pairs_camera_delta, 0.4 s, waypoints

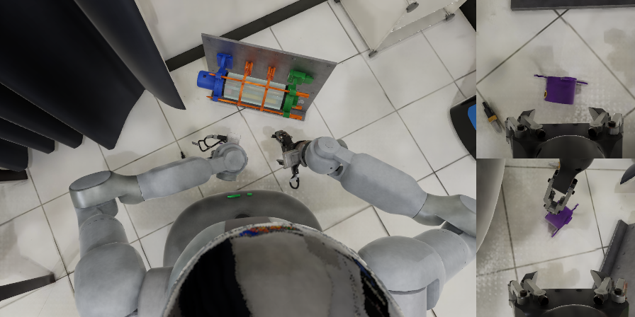R 129 -35 1085, -33 -9 94, -26 -95 -18, 83. L -34 -3 1153, -4 -2 100, 98 19 4, 85. Camera 1268, 0 -18 -98

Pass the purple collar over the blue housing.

R: position x=+92 y=-5 z=-43 rotation rx=+8.0 ry=-9.4 rz=+23.6 grip=+1 | L: position x=+18 y=-10 z=+37 rotation rx=+8.4 ry=-14.5 rz=+12.7 grip=+1
